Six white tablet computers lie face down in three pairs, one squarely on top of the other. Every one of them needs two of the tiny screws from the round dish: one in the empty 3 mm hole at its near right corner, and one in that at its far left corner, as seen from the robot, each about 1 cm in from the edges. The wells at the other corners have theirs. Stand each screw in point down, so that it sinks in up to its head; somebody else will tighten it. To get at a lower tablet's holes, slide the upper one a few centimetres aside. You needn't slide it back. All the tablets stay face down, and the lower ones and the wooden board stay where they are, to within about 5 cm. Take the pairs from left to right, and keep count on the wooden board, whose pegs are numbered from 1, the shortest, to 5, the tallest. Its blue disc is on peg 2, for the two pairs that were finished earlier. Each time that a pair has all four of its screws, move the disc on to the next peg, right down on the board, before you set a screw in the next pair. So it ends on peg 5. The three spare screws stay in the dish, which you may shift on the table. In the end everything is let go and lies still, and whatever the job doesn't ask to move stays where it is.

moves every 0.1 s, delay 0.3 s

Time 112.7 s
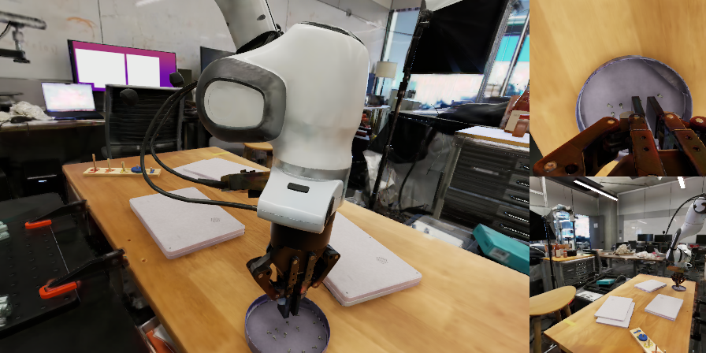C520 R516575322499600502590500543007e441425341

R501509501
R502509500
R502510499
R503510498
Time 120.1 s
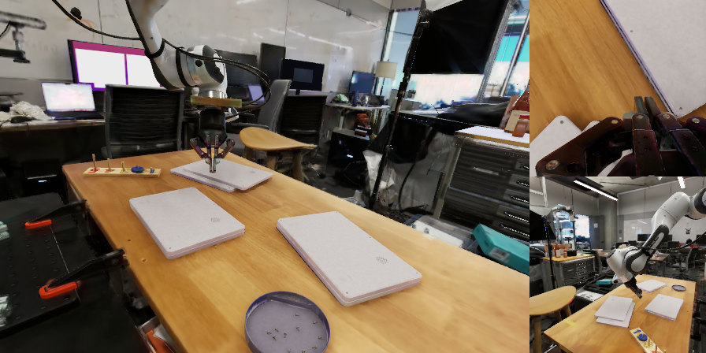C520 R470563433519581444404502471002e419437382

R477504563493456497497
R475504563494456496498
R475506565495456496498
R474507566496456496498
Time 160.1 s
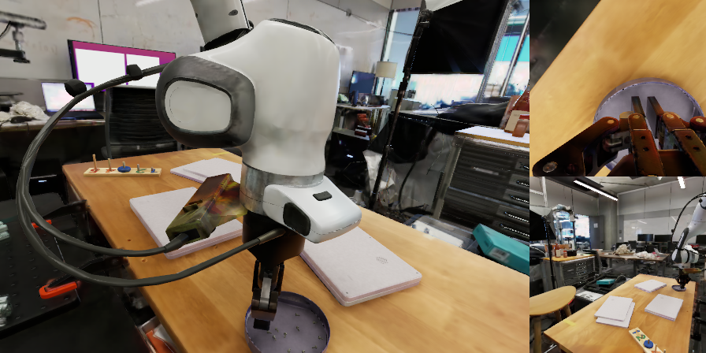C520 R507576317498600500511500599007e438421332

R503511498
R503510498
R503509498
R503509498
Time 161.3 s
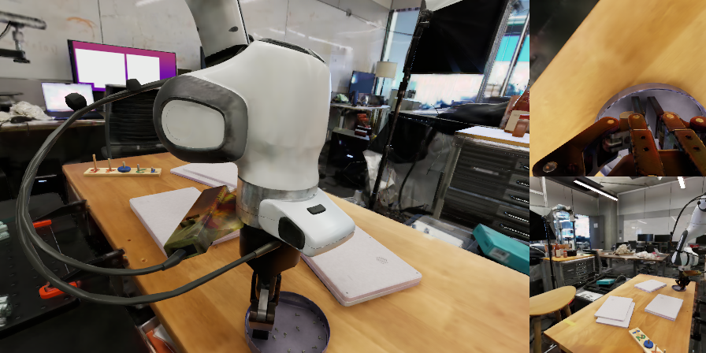C520 R507580317500600499510501600007e441423332

hold
hold
R501500500501500500492
R501500500501500500492
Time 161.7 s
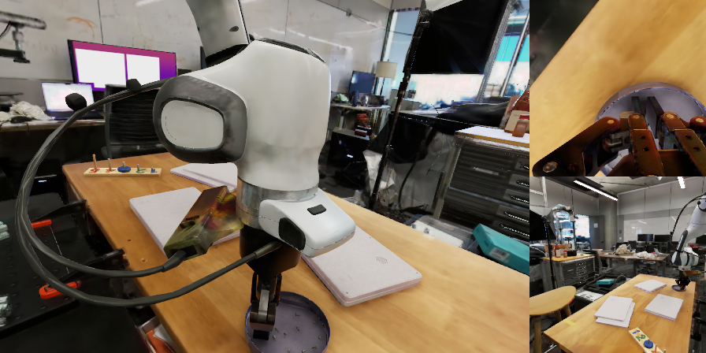C520 R507580316500600499509501600007e441423332

R501500500500500500494
hold
hold
hold
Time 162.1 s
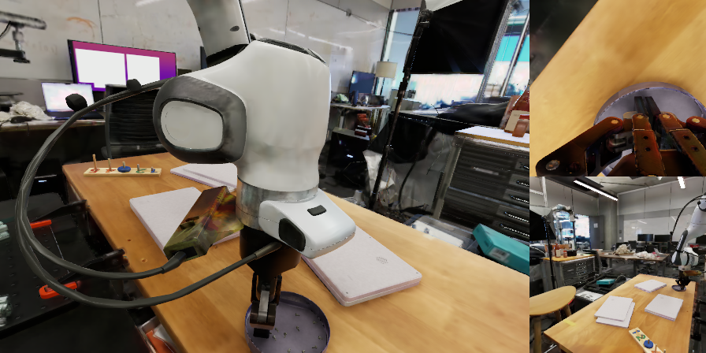C520 R507580316500600500509500600002e441423332

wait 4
R500498500
R500496500
R499494500
R499491500
R498491500
R498491500
R497487500
R496483499
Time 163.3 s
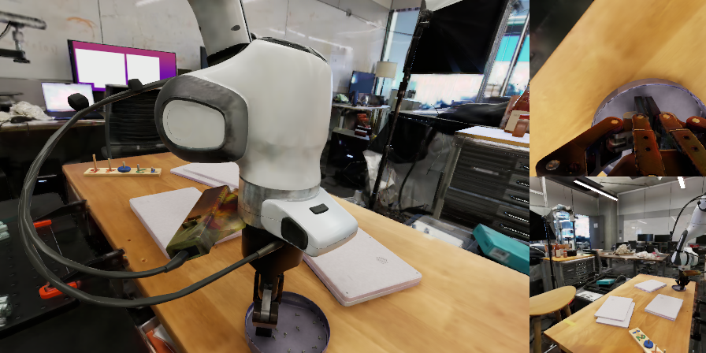C520 R508579317501600500509500600002e441423332

R489468506501504504498
R482453514501507506498
R465452533502514510498
R450455549503519513498
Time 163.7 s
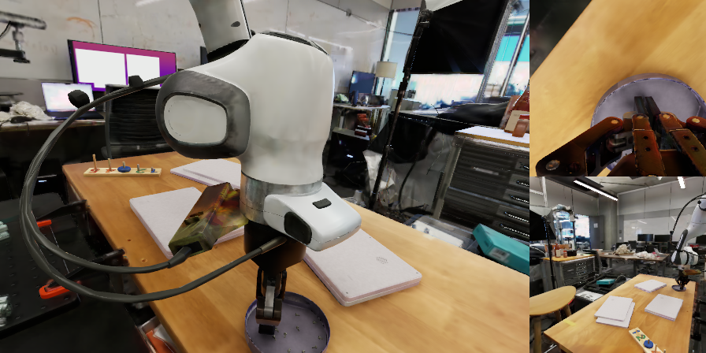C520 R509577316501600499509501600002e438421333

R435470561504523515498
R428483565505525517498
R428495561505526517498
R431502559506526516498
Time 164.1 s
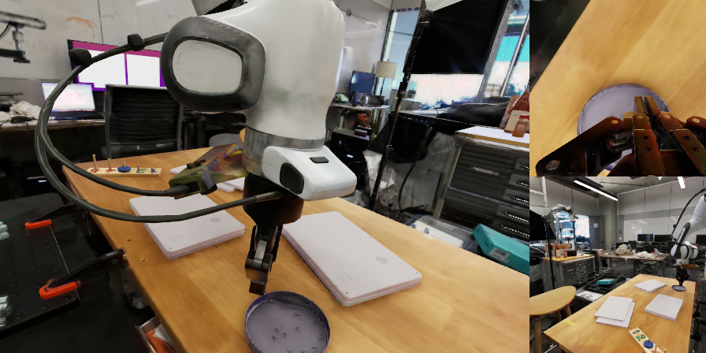C520 R501566329490599503524499597002e430415334

R441504551506523514498
R449505544506520512498
R465501528504514508498
R478497515503510505498
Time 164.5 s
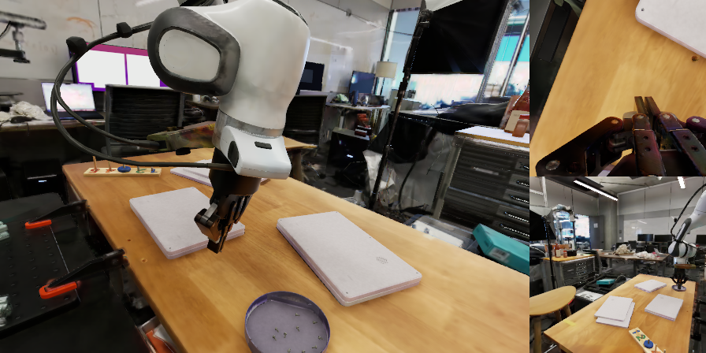C520 R483567347476596512545500589002e424412336

R487495506501506503498
R490494503501505502498
R491494503501504502498
R491494503501504502498
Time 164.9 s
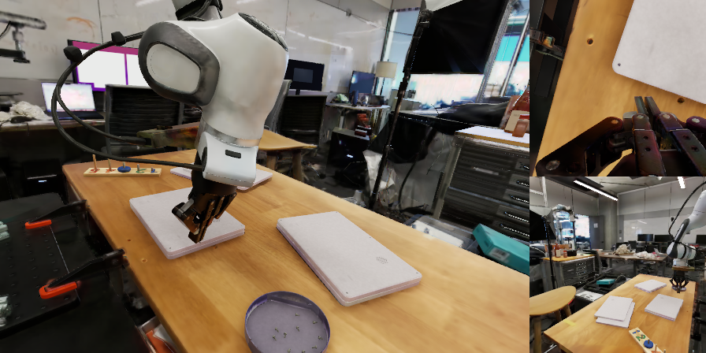C520 R476568353472595517553500585002e423412338

R492494502501503501498
R494495501
R496496501
R498498500
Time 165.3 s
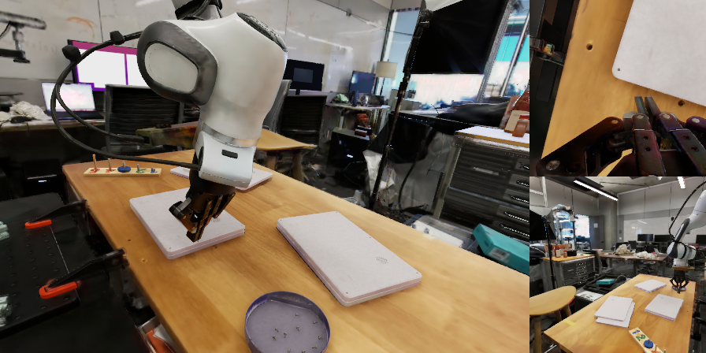C520 R475568354472594518555501583002e422412337

hold
hold
R502502499
R502502499
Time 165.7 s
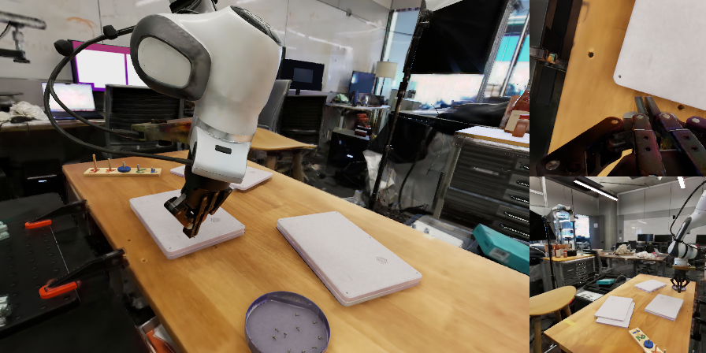C520 R473566354472594519557500582002e421411336

R502502499
R502502499
R502502499
R502502499
R502502499
R502502499
R502502500
R502502500
R502501500
R502501500
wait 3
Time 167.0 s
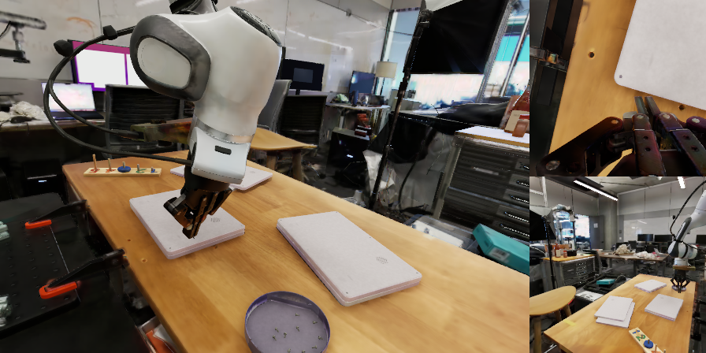C520 R474567354472594519557500582002e421411336

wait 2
R499500500503499505498
R498501501507499510498
R498502500513499518498
R500504498517500523498
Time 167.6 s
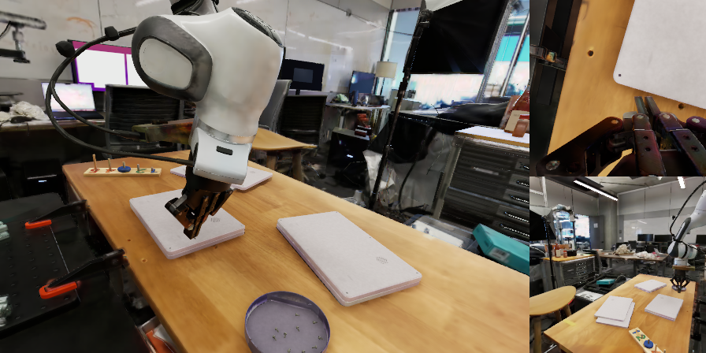C520 R474567354471594519557500582002e422412337

R502507497519500527498
R503510497520500529498
R503511498518499526498
R503512500515499522498
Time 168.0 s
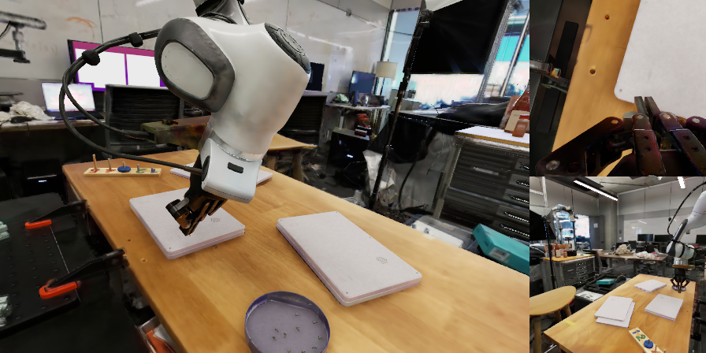C520 R471565355453582532557500582002e430417336

R503510502510498514498
R503506504506498508498
R502501505503499504498
R501497505502499502498
